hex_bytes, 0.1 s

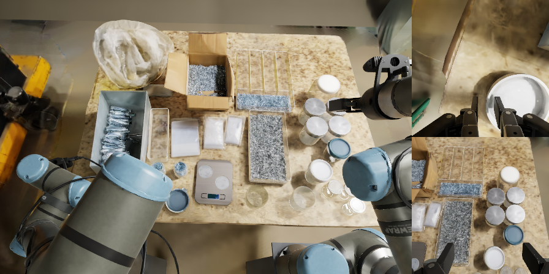R 386 591 387, 2 88 47, 100 -1 -1, 88. L -456 978 240, 0 100 0, 95 0 33, 24. Camera 1003, 1 89 45, 100 -1 0

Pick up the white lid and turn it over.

80080080080080080000080680080D800800800B95
